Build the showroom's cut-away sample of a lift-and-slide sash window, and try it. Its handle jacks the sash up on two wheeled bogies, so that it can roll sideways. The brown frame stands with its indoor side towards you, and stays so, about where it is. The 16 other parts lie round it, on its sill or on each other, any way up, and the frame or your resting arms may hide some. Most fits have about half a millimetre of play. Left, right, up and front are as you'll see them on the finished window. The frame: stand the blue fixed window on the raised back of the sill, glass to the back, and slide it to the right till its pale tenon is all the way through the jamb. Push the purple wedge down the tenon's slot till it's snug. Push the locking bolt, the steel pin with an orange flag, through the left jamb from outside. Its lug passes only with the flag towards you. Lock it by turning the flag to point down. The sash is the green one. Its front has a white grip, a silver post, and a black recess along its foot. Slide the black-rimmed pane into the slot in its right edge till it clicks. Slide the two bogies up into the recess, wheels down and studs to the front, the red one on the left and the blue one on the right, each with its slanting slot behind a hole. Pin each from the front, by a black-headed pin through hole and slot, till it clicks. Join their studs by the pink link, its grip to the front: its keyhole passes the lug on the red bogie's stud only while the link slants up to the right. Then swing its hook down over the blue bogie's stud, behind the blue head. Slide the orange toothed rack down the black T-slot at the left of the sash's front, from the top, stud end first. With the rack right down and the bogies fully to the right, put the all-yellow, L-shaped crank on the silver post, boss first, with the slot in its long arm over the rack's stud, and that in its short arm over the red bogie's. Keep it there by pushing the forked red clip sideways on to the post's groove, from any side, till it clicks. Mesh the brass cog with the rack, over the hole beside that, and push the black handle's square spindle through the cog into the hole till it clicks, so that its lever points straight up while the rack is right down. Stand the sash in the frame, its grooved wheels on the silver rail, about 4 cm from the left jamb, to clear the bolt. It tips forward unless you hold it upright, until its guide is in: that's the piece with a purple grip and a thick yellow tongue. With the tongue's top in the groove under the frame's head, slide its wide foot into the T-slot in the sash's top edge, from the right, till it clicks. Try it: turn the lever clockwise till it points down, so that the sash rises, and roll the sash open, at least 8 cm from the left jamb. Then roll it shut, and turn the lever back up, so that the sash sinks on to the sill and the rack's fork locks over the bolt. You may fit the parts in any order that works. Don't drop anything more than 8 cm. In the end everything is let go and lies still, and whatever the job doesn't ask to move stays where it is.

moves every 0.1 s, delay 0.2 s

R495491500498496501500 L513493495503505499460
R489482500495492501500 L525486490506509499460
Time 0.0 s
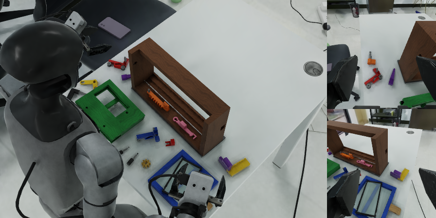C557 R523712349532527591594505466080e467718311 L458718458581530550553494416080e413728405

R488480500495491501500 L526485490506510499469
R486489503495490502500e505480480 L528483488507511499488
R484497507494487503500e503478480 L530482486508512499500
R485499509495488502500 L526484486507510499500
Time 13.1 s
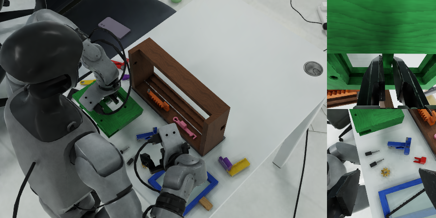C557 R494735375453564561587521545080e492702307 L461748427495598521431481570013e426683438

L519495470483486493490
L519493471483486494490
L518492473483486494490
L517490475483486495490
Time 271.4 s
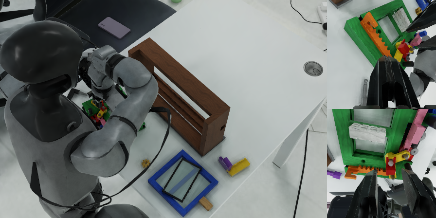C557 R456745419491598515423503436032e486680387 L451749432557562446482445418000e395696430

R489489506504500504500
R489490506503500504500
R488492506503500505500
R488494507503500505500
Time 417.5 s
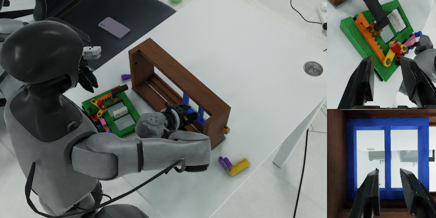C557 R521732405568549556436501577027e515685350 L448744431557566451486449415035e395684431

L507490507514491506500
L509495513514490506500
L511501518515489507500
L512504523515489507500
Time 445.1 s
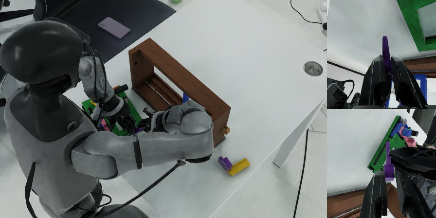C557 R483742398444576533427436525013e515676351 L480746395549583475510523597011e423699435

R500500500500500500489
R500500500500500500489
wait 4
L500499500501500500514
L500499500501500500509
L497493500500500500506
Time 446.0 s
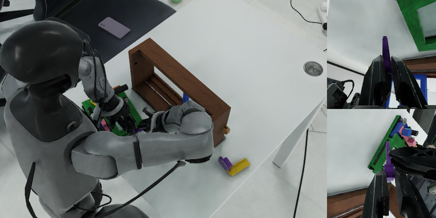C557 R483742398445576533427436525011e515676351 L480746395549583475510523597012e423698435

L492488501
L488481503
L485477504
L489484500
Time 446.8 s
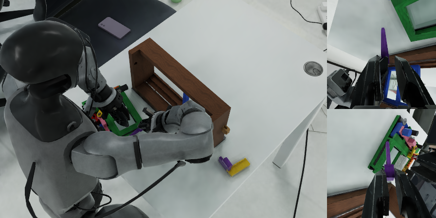C557 R483742398445576533427436525011e515676351 L476738398550583476509522597020e418693437

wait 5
R509494490501499499490
R518488479502498498490
R520487475503496497490
R521487475504493495490
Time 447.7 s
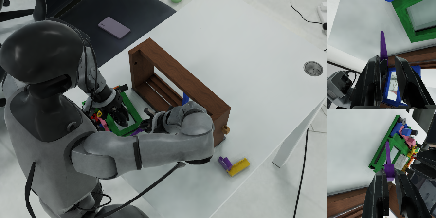C557 R485741396445576534427436525011e516675349 L476738398550583476510523597020e418693437

R525486476506491493490
R526487478506491492490
R525488480506490492490
R527487482506490492490
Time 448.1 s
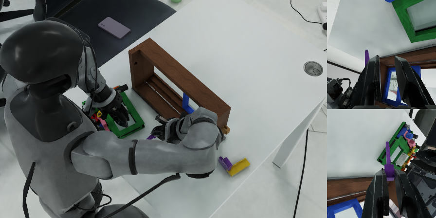C557 R494736388448578536422440517011e515670339 L476738397550583476510523597020e418693437

R530487484507490491490
R530488485507490490490
R532487487508490489490
R534486488508489488490
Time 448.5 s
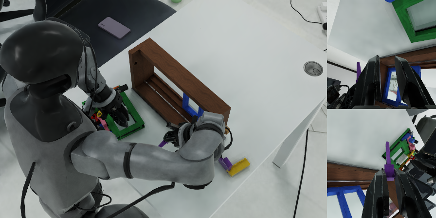C557 R502730381451579536416446503011e513666333 L476738397550583476510523597020e418693437

R538485488509488487490
R540484489510487486490
R529490492507491490490
R528490494507490490490
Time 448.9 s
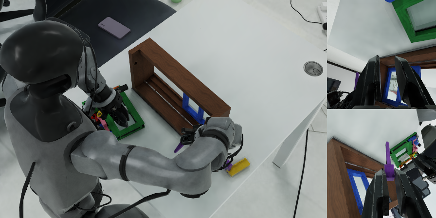C557 R513725377456581539410458487012e511664328 L476738397550583476510523597020e418693437

R531487495509489488490
R538485495511487486490
R538486495511487485490
R537489496510486486490
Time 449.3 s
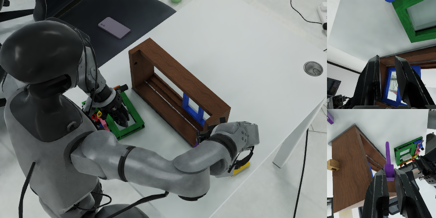C557 R523720376461582543408472471012e511664327 L476738397550583476510523597020e418693437

R535489499511486486490
R533489503511487485490
R530487508512487484490
R524488517514487485490
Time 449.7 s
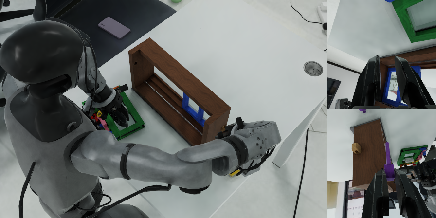C557 R535716375467582546412491454012e512665331 L476738397550583476510523597020e418693437

R520491522514487485490
R510496525511491489490e503503519
R502499524507495492490e501496515
R498503518503499496490
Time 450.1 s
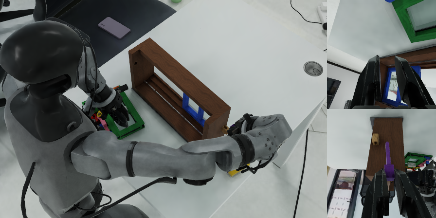C557 R541714381471580552421511439012e515669337 L476738397550583476510523597020e418693437

R499506510
R499506508
R501506506
R501507504
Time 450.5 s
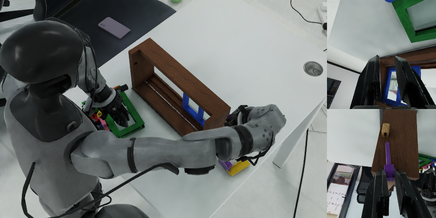C557 R540715387473579554424517437012e515668341 L476738397550583476510523597020e418693437

R501506502
R501505501
R501505500
R502506500
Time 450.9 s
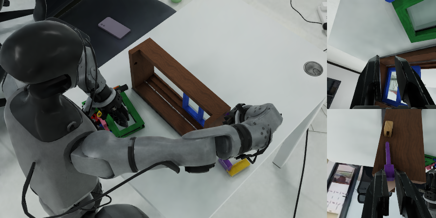C557 R539717390473579555424518437012e515668342 L476738397550583476510523597020e418693437

R502506500
R502506500
R503505500
R503503499
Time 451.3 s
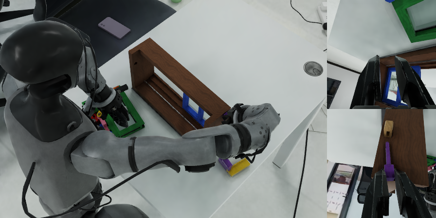C557 R539719391473579555424518437012e515669342 L476738397550583476510523597020e418693437

R502502499
R502501499
R502501499
R502500499
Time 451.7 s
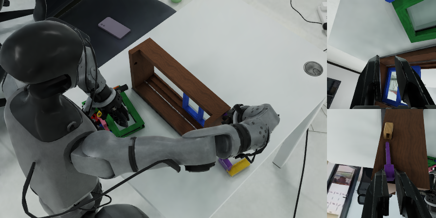C557 R539720391473579555424518438012e515669343 L476738397550583476510523597020e418693437

R502500499
R502500499
R502500499
hold
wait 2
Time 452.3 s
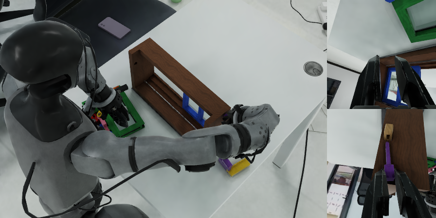C557 R539720391474579555424518438012e515669343 L476738397550583476510523597020e418693437

R501502500
R500504500
R500505500
R499504500
R499503500
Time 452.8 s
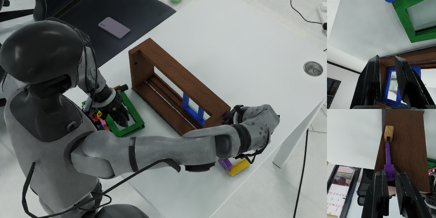C557 R539720390474580555424518438012e515669343 L476738397550583476510523597020e418693437

hold
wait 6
R500502500
R500504501
R500503501
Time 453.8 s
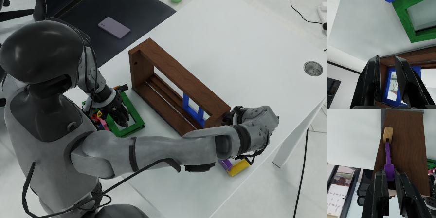C557 R539722390474580555424518438012e515670343 L476738397550583476510523597020e418693437

R500502502
R500503501500500499490
R500503501
R500503500
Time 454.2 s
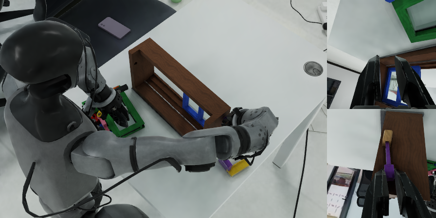C557 R539723390474580554424518438012e516671343 L476738397550583476510523597020e418693437

R500504500
R500503500
R500501499
R501501499
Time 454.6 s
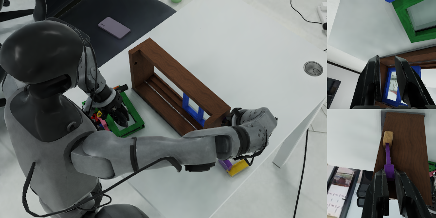C557 R539724391475580554424518437012e516671344 L476738397550583476510523597020e418693437

hold
hold
hold
R501504501500501500508
R502509502
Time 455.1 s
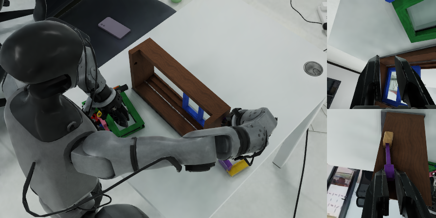C557 R539724391474580554425519437012e516672344 L476738397550583476510523597020e418693437

R503512503
R503515503
R503516502498501500508
R502516502
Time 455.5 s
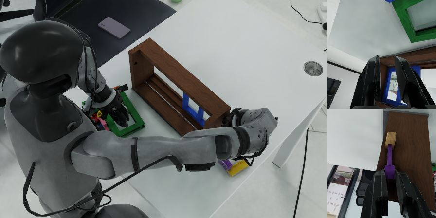C557 R540725392474579556425520437013e516674345 L476738397550583476510523597020e418693437

R502512501
R500508499
R500505498499501501500
R499505497498501501500
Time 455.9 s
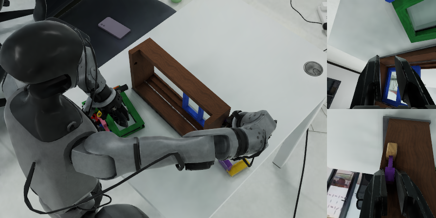C557 R540730392475580554425519437014e516678347 L476738397550583476510523597020e418693437

R499506496497500501500
R498507495497500502500
R498507494497500502500
R498506495
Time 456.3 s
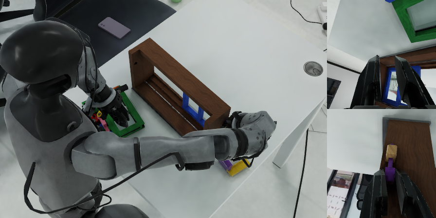C557 R540731392475580554424518437014e516678347 L476738397550583476510523597020e418693437

R498505495
R498505495
R498505495
R498505495
R498505495
R498504496
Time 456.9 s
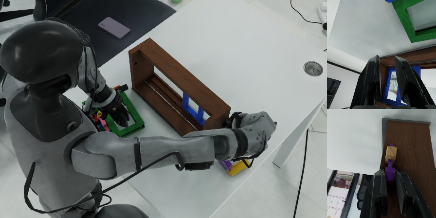C557 R540731392475580554424518438014e516679347 L476738397550583476510523597020e418693437

R498504496
R498503497
R498503498
R498503497
R499503498
R499503498
R499502498
R499502498
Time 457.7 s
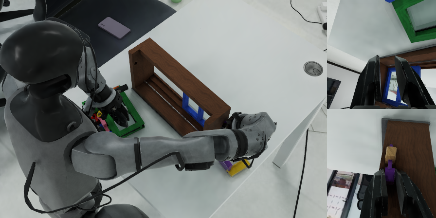C557 R540731392474580554424517438014e516679347 L476738397550583476510523597020e418693437

R498503498
R499502498
R499502498
R499502498
R499501499500500500490
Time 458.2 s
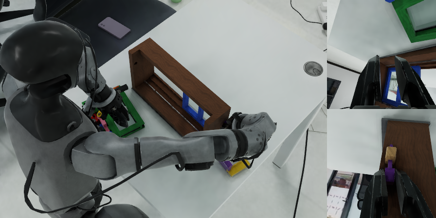C557 R540732392474580554424517438014e516679347 L476738397550583476510523597020e418693437

R500499501
R500499501500500500520
R500500500500500500520
R501499501501500499514
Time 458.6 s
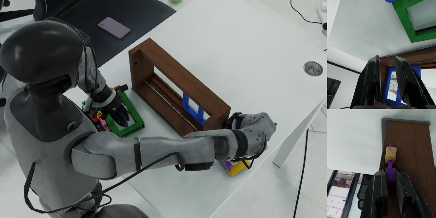C557 R540732392474580554423517438015e516679347 L476738397550583476510523597020e418693437

R503493507504500498500
R503492507504500498500
R503492507504500498500
R503492506504500498500
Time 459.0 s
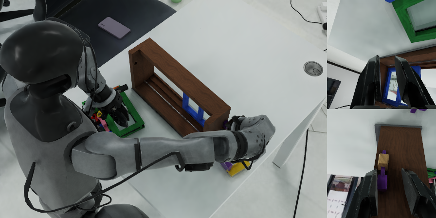C557 R539734390472582551423513437032e516680347 L476738397550583476510523597020e418693437

R505487502503500498500
R506484497
R506480492
R506478489
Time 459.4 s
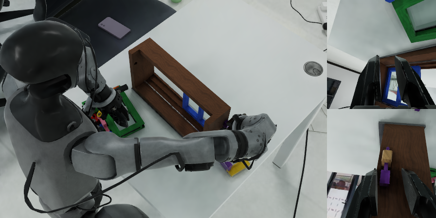C557 R541731390474581552423516438032e516679347 L476738397550583476510523597020e418693437

R504484493
R501492498
R500497502
R501497502
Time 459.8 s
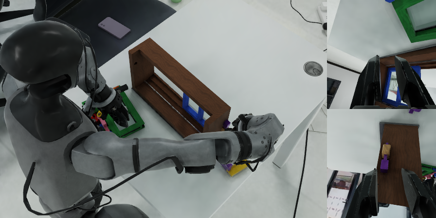C557 R542726387474581552424516438032e516676344 L476738397550583476510523597020e418693437

R500498502
R499499502
R499499502
R501499501
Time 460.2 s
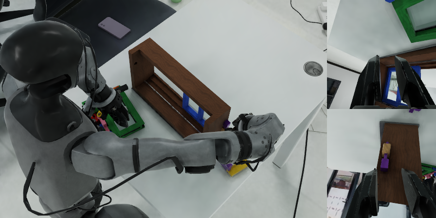C557 R542725387474581553424516438032e516676344 L476738397550583476510523597020e418693437

hold
hold
hold
hold
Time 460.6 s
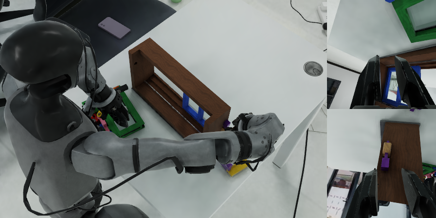C557 R542725387474581553423516438032e516676344 L476738397550583476510523597020e418693437

L506493502494495500538
L511487504487490499538
L515481506482486498524
L517478507481485497505
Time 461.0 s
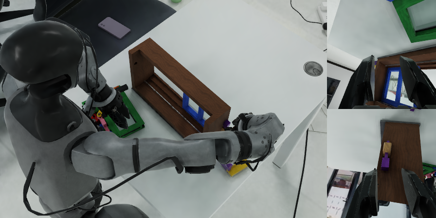C557 R542725387474581553423516438032e516676344 L477738398550583474507526596043e418692437

L518476507481486496500
L519475509481486495500
L520473511481486493500
L520472512481485493500
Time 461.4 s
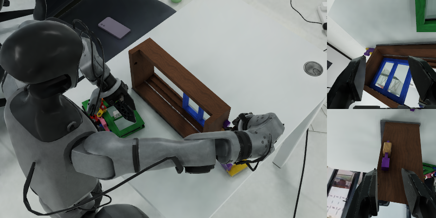C557 R542725387474581553423516438032e516676344 L482731400557575466492546588057e415691438

L520470515482485492500
L520469516482485491500
L519468519482486491500
L518468521483486490500
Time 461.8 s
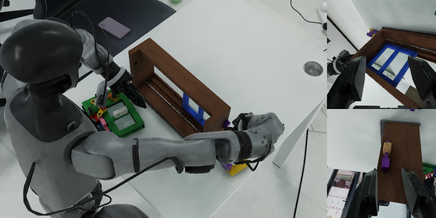C557 R542725387474581553423516438032e516676344 L488722404568563462482565574057e413690437

L517468524483485490500
L516468525483485490500
L514468527483485489500
L512468529483485489500
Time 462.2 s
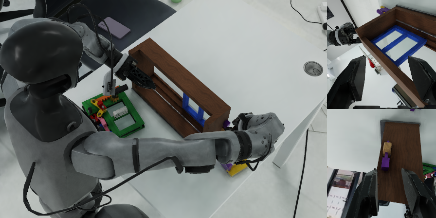C557 R542725387474581553424516438032e516676344 L494713411579548462477580555057e412690437

L510470532484485489500
L509470533484485490500
L507472535484484490500
L505473536484484490500e497506498
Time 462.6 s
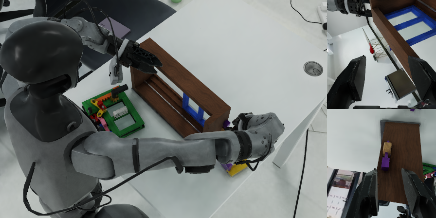C557 R542725387474581553424516438032e516676344 L498704420589532469478592534057e410690437

L503475538484484490500e497507498
L502476539484484489500
L501481526490490492500
L499485523491491493500
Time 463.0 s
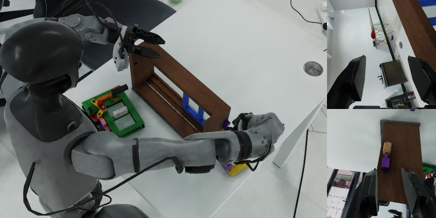C557 R542725387474581553424516438032e516676344 L500698432596519482482598511057e409692436

L498487523491491494500
L497487525490490494500
L498489518493493495500
L498490515495494495500
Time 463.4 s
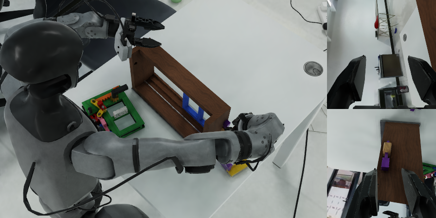C557 R542725387474581553423516438032e516676344 L500695440599512491487599497057e408693436

L498491514495495496500
L498492514495495496500
L498492512496495496500
L498492511496496496500
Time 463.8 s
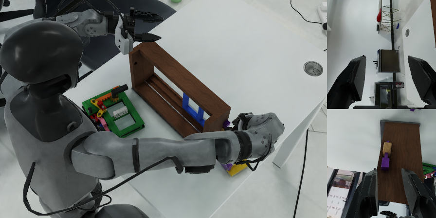C557 R542725387474581553423516438032e516676344 L500694445600509497491599489057e408693436

L498492510496496496500
L498492510496496497500
L498493509497497497500
L499492506499498497500
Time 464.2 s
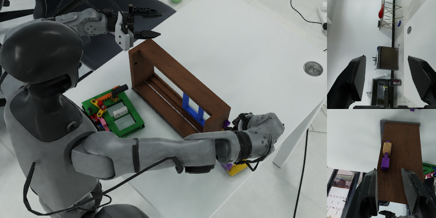C557 R542725387474581553423516438032e516676344 L499694448600507501493598483057e407694436

L499493504
L500493502
L500494501
L499493501
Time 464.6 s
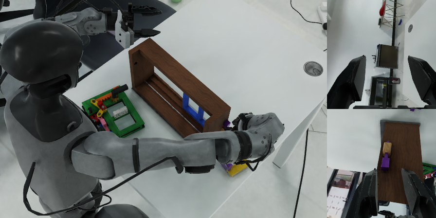C557 R542725387474581553423516438032e516676344 L499693450600506503494598481057e407694436

L499493501
L500495501
L500497501
L500498501
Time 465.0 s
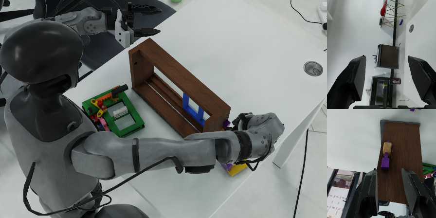C557 R542725387474581553423516438032e516676344 L499693450600505503495598481057e407694436

hold
L496500513494495498500
L493501526488490496500
L489505535483486495500
L488508536482485496500
